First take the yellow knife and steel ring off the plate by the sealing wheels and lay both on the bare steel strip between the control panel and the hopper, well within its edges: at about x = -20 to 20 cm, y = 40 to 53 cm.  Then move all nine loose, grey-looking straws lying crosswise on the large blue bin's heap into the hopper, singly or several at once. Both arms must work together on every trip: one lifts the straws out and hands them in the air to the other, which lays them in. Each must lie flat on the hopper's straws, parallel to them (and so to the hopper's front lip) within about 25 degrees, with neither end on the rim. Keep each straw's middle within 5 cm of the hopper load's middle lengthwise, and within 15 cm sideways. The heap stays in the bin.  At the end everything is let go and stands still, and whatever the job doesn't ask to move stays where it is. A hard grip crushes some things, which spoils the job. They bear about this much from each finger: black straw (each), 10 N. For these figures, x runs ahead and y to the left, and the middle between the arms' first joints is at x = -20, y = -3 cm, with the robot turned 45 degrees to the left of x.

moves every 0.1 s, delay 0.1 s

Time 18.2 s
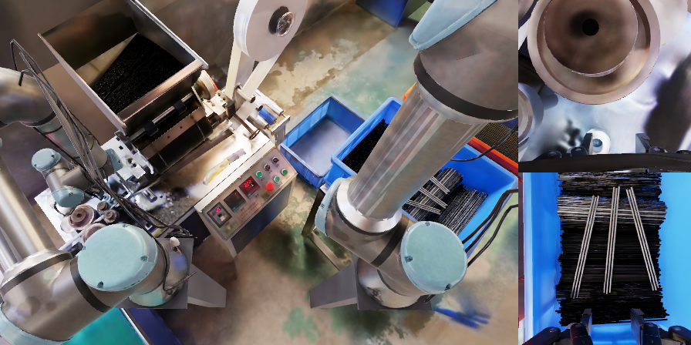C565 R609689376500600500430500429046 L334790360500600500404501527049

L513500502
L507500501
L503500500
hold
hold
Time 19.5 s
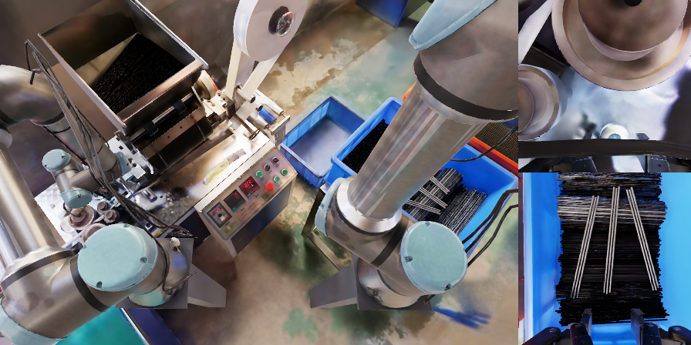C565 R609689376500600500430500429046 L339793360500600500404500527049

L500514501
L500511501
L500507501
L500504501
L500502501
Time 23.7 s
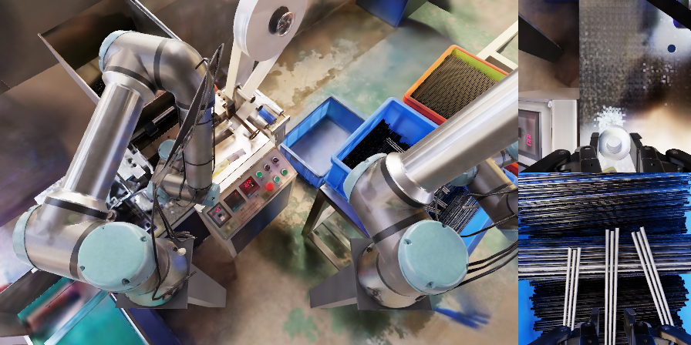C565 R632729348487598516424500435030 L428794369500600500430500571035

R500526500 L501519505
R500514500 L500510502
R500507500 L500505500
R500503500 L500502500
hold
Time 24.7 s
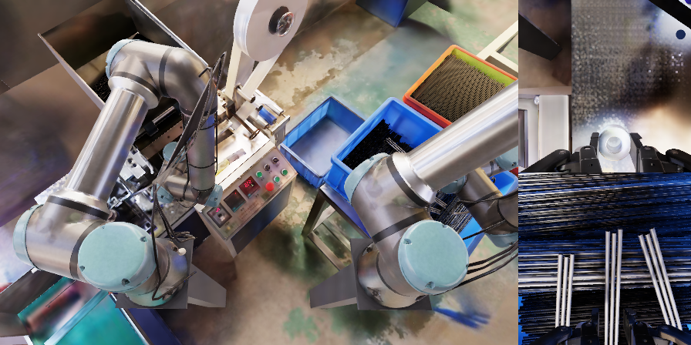C565 R632738348486598516424500435030 L429800371500600500430500571035

R496524503 L500500500500500500509
R496519503499500500492 L501486501
R497513503499500500492 L503472501
R498507502499500500492 L511449501
R499504501 L517430501
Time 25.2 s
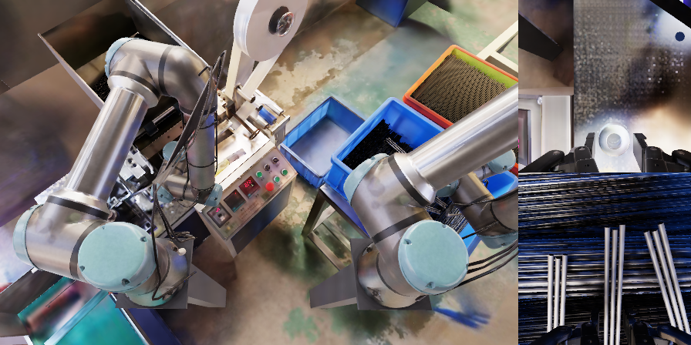C565 R631743349486598516424500435026 L429798371500600499430500571044

L534420497500503500500
L547415494500506500500
R500501500500500500492 L564419490500509500500
R500500500500500500492 L576425487500512500500
R500500500500500500492 L585431485500513500500
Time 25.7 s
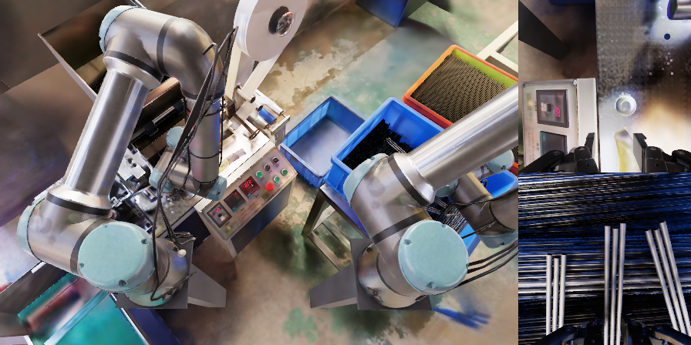C565 R631744349486598516424500435021 L440775370500600499433500574044

L590435483500514500500
L589439483500514500500
L586442483500514500500
L574451485500512500500
L563458487500510500500
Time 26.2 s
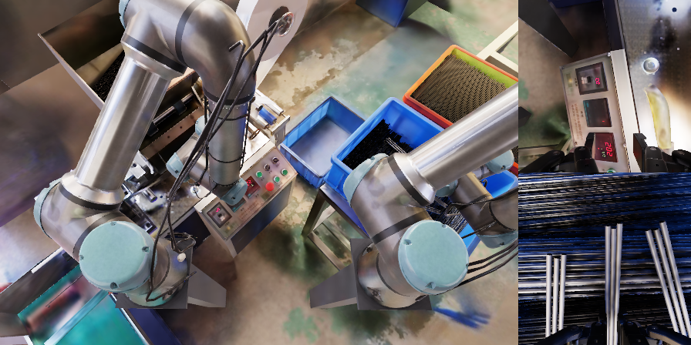C565 R631744349486598516424500435014 L467756366500600499444500583044

L544471491500507500500
L528481494501504500500
L515489497
L507494499
L503496500
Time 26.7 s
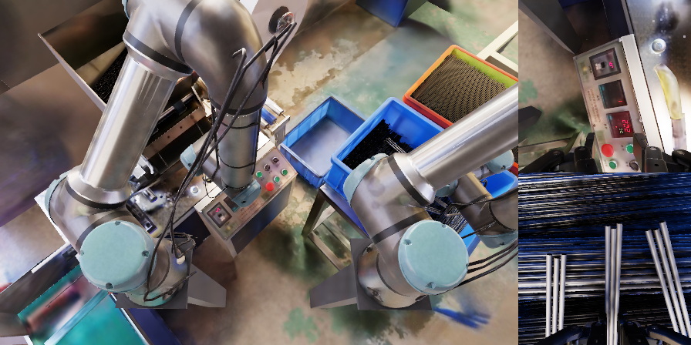C565 R631744349486598516424500435014 L479748364500600499450500587044

L501498500
hold
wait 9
R501489498 L505487503499502500500
R503478497 L510475505499503500500
R505457493 L517455509499506500500
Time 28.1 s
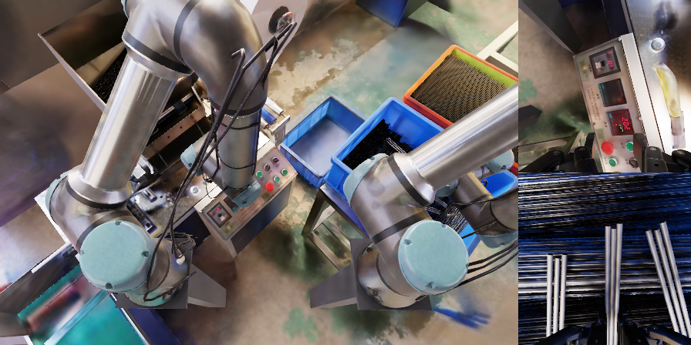C565 R631743349486598516424500435014 L480746364500600500450500587044

R507440489 L524439513500508500500
R509421486 L530424516500510500500
R510407484 L534414518500511500500
R499399489500497500500 L536407519500512500500
R487395494501493501500 L537403520500512500500
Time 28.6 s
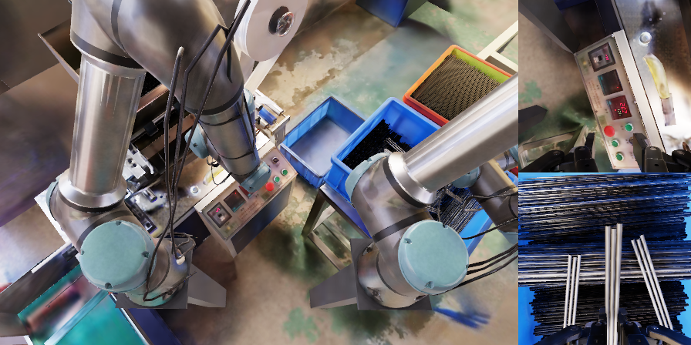C565 R634724346486598516424500435014 L488728368500600500458500591044

R462406507501487502500 L537401520500512500500
R442418518502482503500 L537400520500512500500
R423434529502478504500 L537400520500512500488
R412445537502475504500 L537400520500513500488
R406453541502474505500 L538399520500513500488
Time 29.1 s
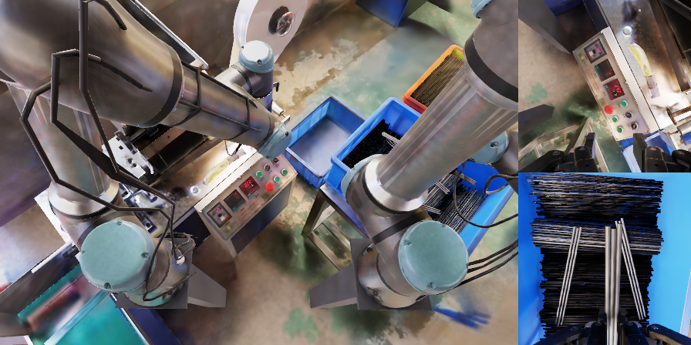C565 R622698349482597515433499425014 L499699375500600500469500595044

R402457543502473505500 L538399520500513500490
R401459543502472505500 L538399520500512500500
R400460543502472505500 L537400520500512500500
R400460543502472505500 L535407518500511500488
R400460544502472505500 L532413517500511500488
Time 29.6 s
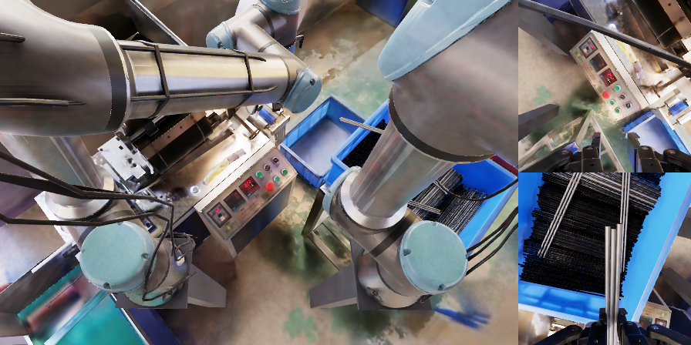C565 R593684362474596510457498410014 L510669381500600500482500598032

R400460544502472505500 L527428514500509500488
R400461544502472505500 L522440511500508500490
R400461544502472505500 L515459508500505500500
R399462544502472505500 L509474505500503500500
R408461540501475504500 L505486503
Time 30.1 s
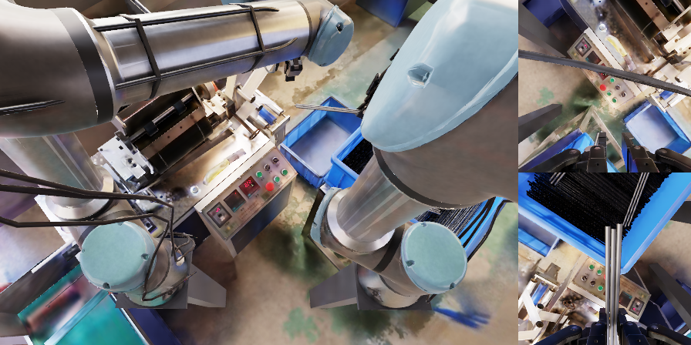C565 R564672375467594504485499401014 L518649385500600500490500600020

R416460537501478504500 L503493501
R436461529501484503500 L501497500
R453462523500489502500
R471472515500494501500
R483482509500497501500
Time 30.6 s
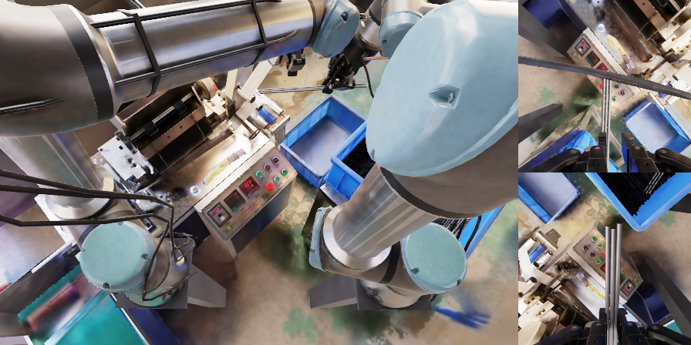C565 R541660385463593498506500400014 L519646386500600500491500600020

R491490505
R496496502
R498499501
hold
hold
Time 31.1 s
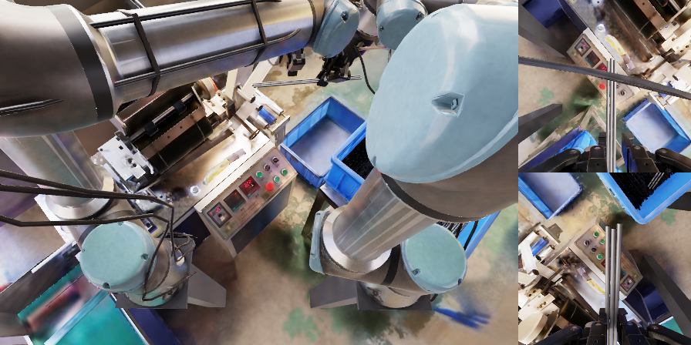C565 R538657387463593497508500400014 L519646386500600500491500600020

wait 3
L501509501
L501519501
L501527501500501500500
L500533500
L500533500
L500530500
L500522500
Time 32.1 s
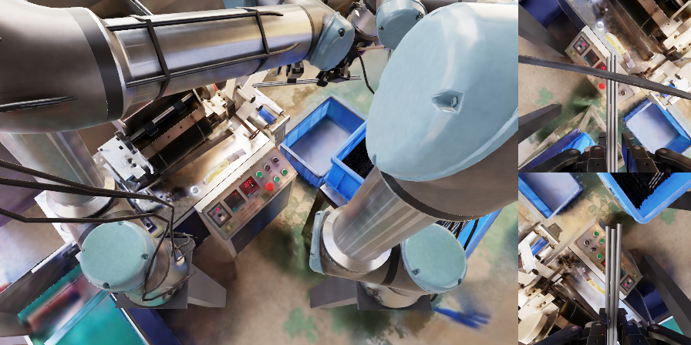C565 R538657387463593497508500400014 L519653386500600500492500600020

L500515500
L500509500499500500493
L500506500499500500493
L500503500499500500493
hold
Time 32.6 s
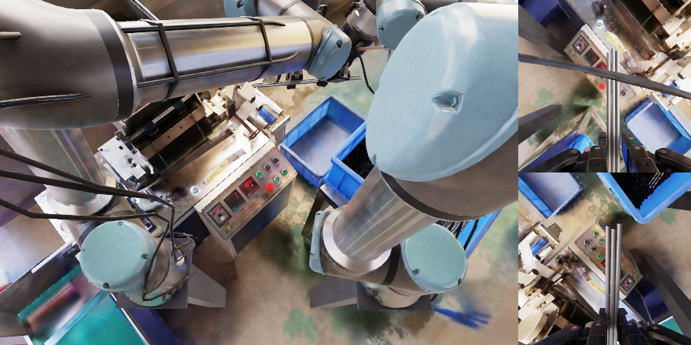C565 R538657387463593497508500400014 L519658386500600500492500600017

hold
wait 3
R500500500500500500509
R500500500500500500509
R500500500500500500509
R500500500500500500509
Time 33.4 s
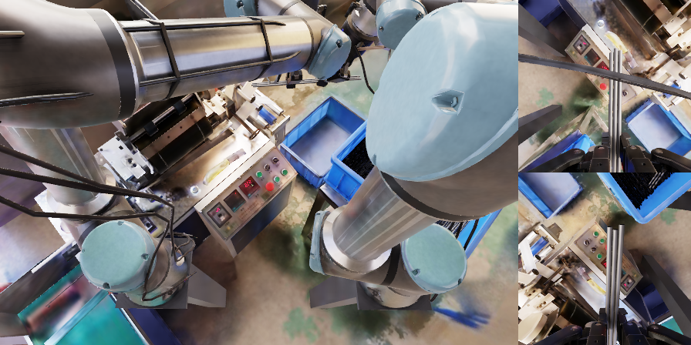C565 R538657387463593497508500400017 L519658386500600499492501600013

R505487500 L489499499
R511475500 L477498498
R530477496500505499500 L456497500
R548484492499511498500 L438496501501499500500
R565506486499518497500 L420496510501496500500
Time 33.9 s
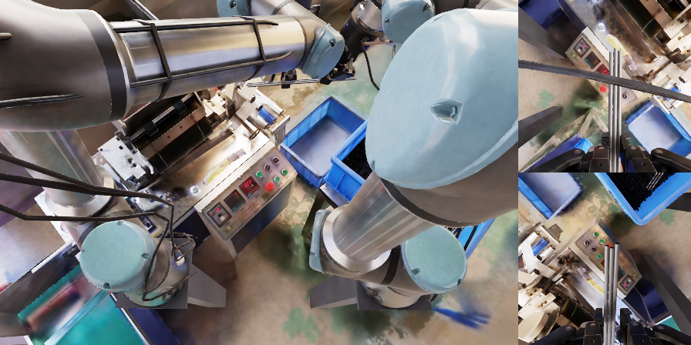C565 R541653387463593497507500400023 L514658386500600499492501600013

R577525481498523496500 L407497519501493500500
R584541477498526496507 L399498527500491500500
R588550475498528496507 L395499533500489500500
R590554474498529496507 L393499537500489500500
R590556473498530496507 L392500538500488500500
